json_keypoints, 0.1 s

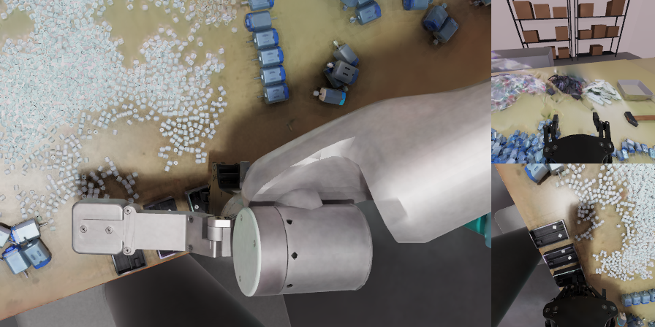R 204 -45 28, -1 -1 -100, 95 -31 0, 3. L 570 232 254, 96 -13 -26, -14 -99 -1, 70. Camera 346 94 694, -16 -26 -95, -27 -91 30
{"right": {"points": [205.0, -44.0, 147.6, 193.2, -41.1, 27.7, 215.1, -48.3, 27.6]}, "left": {"points": [454.7, 247.3, 284.7, 563.3, 187.1, 253.0, 575.7, 276.2, 254.1]}}

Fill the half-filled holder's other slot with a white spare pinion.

{"right": {"points": [204.8, -40.8, 147.5, 194.4, -38.2, 27.6, 213.5, -44.3, 27.4]}}
